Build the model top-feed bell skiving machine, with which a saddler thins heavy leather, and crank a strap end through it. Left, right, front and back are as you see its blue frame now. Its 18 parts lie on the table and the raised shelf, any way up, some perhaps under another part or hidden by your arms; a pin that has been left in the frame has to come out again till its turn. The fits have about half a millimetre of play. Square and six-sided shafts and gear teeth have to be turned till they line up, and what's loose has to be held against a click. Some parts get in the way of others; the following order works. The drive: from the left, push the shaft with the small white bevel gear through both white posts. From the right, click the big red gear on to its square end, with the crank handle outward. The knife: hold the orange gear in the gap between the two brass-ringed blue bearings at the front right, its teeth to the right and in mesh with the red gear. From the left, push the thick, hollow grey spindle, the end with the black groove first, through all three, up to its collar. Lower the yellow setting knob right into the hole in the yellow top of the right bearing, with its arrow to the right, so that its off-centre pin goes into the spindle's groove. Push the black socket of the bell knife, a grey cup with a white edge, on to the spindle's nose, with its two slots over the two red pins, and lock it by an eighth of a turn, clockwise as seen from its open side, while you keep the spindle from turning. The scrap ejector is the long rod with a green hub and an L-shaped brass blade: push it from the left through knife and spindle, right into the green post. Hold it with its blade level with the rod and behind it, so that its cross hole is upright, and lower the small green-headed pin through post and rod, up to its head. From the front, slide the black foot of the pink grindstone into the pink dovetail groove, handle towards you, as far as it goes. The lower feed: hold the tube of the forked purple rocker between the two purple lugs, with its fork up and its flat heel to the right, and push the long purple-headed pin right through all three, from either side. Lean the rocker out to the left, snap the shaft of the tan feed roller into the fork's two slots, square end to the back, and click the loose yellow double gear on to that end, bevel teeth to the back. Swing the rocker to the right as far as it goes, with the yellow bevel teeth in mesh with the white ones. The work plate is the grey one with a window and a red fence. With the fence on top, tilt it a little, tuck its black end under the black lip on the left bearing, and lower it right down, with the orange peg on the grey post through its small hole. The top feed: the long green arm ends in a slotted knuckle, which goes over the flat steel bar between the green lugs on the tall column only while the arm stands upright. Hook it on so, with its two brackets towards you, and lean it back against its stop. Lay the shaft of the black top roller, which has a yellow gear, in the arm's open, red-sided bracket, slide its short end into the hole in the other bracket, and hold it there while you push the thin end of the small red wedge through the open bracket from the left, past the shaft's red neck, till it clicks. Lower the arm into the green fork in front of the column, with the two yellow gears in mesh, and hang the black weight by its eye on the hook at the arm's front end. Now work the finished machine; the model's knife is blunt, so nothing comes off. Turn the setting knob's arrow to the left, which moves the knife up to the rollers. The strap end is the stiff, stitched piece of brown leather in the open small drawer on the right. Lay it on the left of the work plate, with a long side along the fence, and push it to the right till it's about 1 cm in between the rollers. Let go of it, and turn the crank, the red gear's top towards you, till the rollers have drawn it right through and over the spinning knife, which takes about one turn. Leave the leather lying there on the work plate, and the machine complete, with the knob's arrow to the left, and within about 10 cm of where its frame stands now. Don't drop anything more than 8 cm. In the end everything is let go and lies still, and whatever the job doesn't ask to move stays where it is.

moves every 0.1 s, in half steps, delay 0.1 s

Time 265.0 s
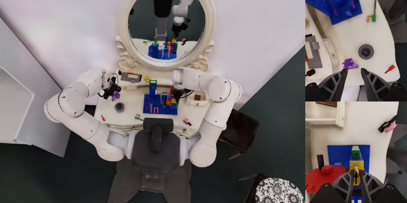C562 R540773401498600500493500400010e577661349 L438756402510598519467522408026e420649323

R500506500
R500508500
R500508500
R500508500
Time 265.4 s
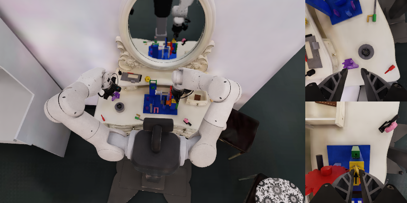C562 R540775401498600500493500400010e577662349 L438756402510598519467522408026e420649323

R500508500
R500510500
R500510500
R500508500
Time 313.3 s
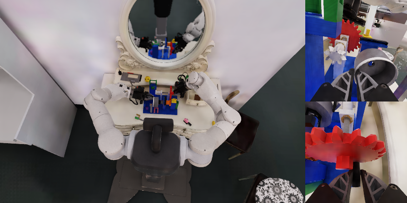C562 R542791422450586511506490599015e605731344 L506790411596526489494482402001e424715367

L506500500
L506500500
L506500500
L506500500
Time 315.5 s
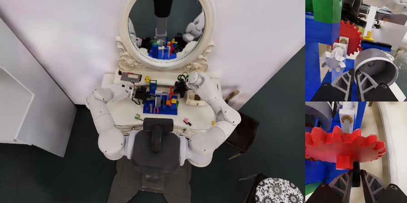C562 R542791422450586511506491599015e605731344 L510790411596524489494482402001e426716367

hold
L502500500
L504500500
L506500500
L508500499
L508500499
L500500500
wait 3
L500498500508500499499
L500496500516500499499
L500494500518500501499
L500494500518500501499
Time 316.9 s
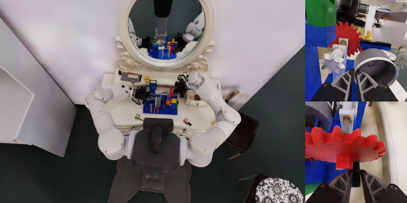C562 R542791422450586511506491599015e605731344 L510789411597524491493490401001e425715367

L502494500518500499499
L500496498518500499499
L500496498518500499499
L502494498518500501499
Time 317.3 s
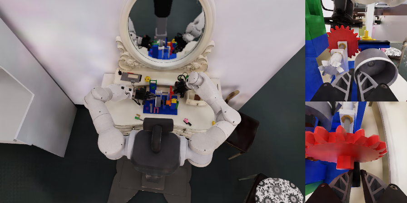C562 R542792422450586511505491599015e605731344 L510788411597524494493504400001e424713367

L502496498518500501499
L500500500500500500499
L500500500500500500499
hold
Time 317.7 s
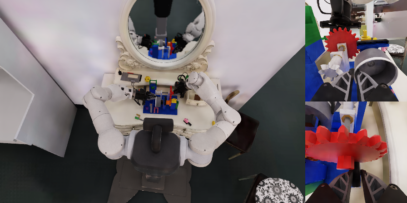C562 R542792422450586511505491599015e605731344 L510788411597525496493509401001e424711367

hold
hold
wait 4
Le492504497
Le492504497
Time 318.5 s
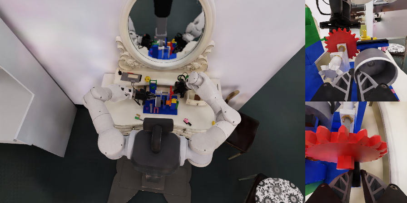C562 R542792422450586511505491599015e605731344 L510787411597525496493511401001e424711367

hold
L500498500508500499499
L500494498516500499499
L500494498518500499499
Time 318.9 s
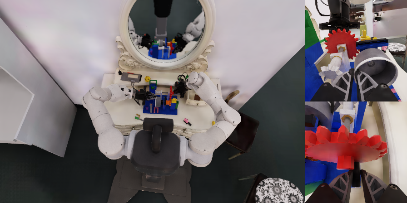C562 R542792422450586511505491599015e605731344 L510787411597525497493517402001e422711366

L500494498518500499499e477504488
L500494498518500501499e473510484
L500496498516498499499
L500496496518500499499
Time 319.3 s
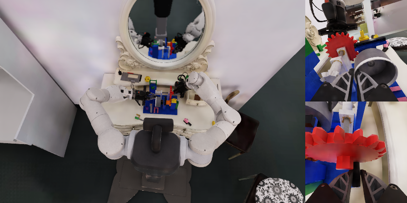C562 R542791423450586511506490599015e605731344 L510786411597524501493530405001e419712364

L500496496518500499499
L500496496518500501499e475514484
L500496496518500501499e470520480
L502496496516500499499
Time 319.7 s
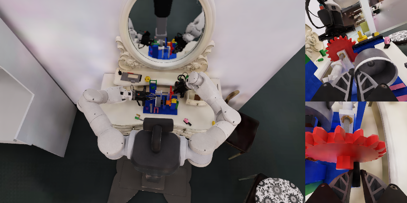C562 R542791422450586511506490599015e605731344 L510784411597524504493543410001e416712362

L500498496516500499499
L500498496518500499499
L500498494518500499499e481518484
L500498494518500499499e478520482
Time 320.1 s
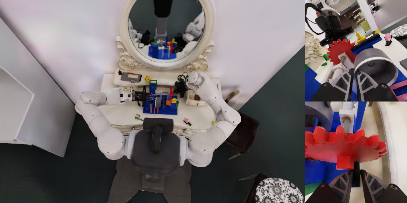C562 R542791422450586511506491599015e605731344 L510783410597522507493554416001e413714360

L501498494516500499499
L500500496508500499499
hold
hold
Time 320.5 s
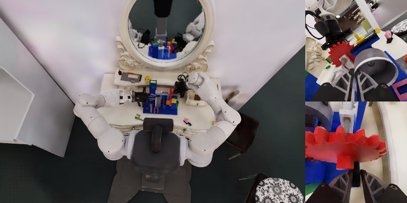C562 R542791422450586511506491599015e605731344 L510783410598521508494560420001e411716358

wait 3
R500500502508500499500
R500498504514500499500
R500496504518500499500
R500496504518500499500
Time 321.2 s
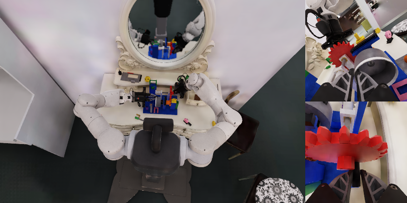C562 R542791423451585517506483598015e607731341 L510783410598520508494560420001e411716358

R500496504518500501500
R500494506518500501500
R500494506518500499500
R502492506518500499500
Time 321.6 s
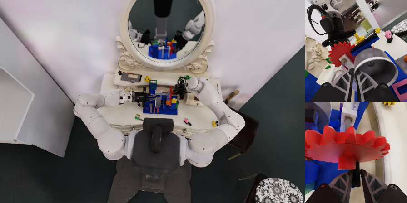C562 R542791423452583528505471596015e610732337 L510783410598520508494560420001e411716358

R501492508520500500500
R501492508520500500500
R503492508512500499500
R500500500500500500500
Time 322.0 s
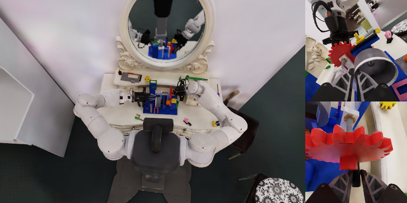C562 R542791424452580536505462592015e612732334 L510783410598520508494560420001e411716358

R500500500500500500500
hold
hold
hold
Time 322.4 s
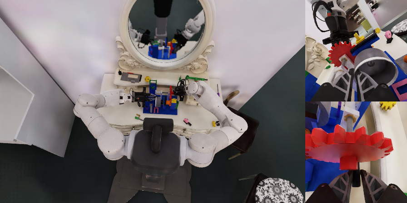C562 R542791424452580536505462592015e613732333 L510783410598520508494560420001e411716358

hold
R500498502508500499500
R500496504514500499500
R500494506516500499500
R500494506516500501500
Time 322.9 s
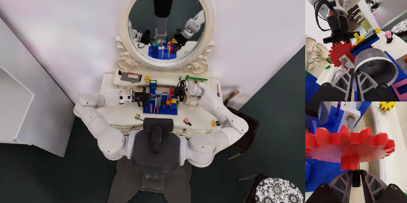C562 R542791424452578541505456589015e614733331 L510783410598520508494560420001e411716358

R501492508518500501500
R503490508518500499500
R503492508512500499500
R500492506
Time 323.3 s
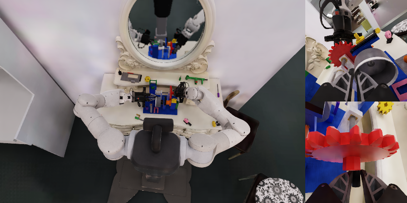C562 R542791424452574548504447585015e615733329 L510783410598520508494560420001e411716358

R500492506
R502492506
R502492506
R501492508
R501492508
R500492506
R500492506
R501492508 L500498500
R501492508
R500492506
R500492506
R501492508
R501492508
R500492506
R500492506
R501492508
R501492508502502502514
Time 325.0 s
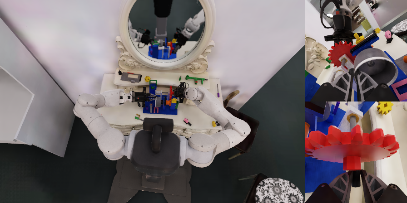C562 R542791424453574548504447585015e615733328 L510783410597521508494560420001e411716358

R500492506502502502514
R500496504500500500508
hold
hold
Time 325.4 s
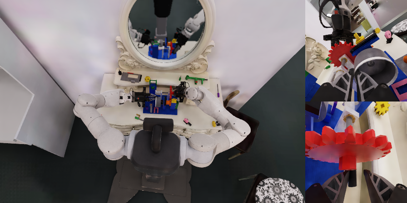C562 R542790425453573549505446584028e615733328 L510783410597521508494560420001e411716358

hold
R509486489
R518472480
R534452469
